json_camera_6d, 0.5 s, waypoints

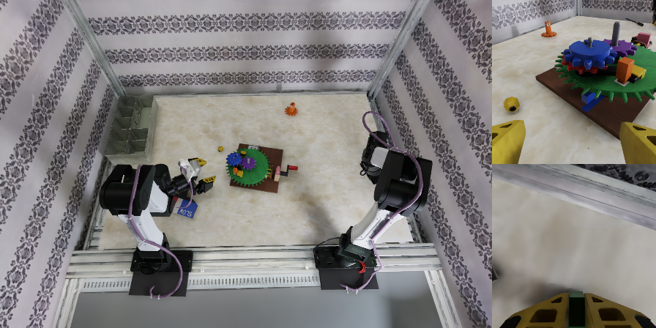R 507 42 1056, 48 30 82, 32 81 -48, 9. L -137 25 993, 82 -39 42, 55 74 -40, 65. Camera 957, -1 -50 -87
{"right": {"position": [0.507, 0.042, 1.056], "rotation": [0.814, -0.498, -0.297, 0.322, 0.814, -0.483], "gripper": 0.009}, "left": {"position": [-0.137, 0.025, 0.993], "rotation": [0.155, -0.556, -0.817, 0.550, 0.735, -0.396], "gripper": 0.065}}

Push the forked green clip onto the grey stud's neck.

{"right": {"position": [0.505, 0.031, 1.031], "rotation": [0.819, -0.500, -0.283, 0.322, 0.808, -0.494], "gripper": 0.000}, "left": {"position": [-0.136, 0.026, 0.993], "rotation": [0.149, -0.554, -0.819, 0.554, 0.733, -0.395], "gripper": 0.065}}
